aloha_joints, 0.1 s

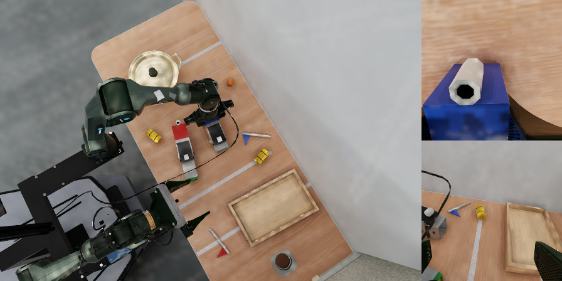R joints -2 13 -6 -5 21 -5, 189 -160 164, 93 -2 -37, 4 -99 16, 100. L joints -13 113 -73 -7 55 -92, 353 56 34, -1 -8 -100, 99 -11 0, 48. Camera 213 -201 1102, 10 18 -98, 87 -49 0
[-0.235, 1.981, -1.282, -0.122, 0.960, -1.612, 0.48, -0.035, 0.234, -0.110, -0.091, 0.360, -0.096, 1.00]

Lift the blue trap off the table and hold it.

[-0.234, 1.957, -1.297, -0.123, 0.992, -1.618, 0.03, -0.035, 0.234, -0.110, -0.091, 0.360, -0.096, 1.00]
